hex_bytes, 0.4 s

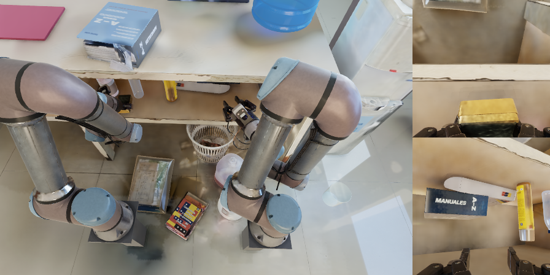R 118 753 655, -42 17 89, -90 0 -43, 52. L -409 934 765, 2 81 58, -100 0 3, 60. Camera 1362, 2 85 53, 100 -2 0

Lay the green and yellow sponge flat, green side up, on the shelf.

8008008008008008006938327FB8408038077FCBF6
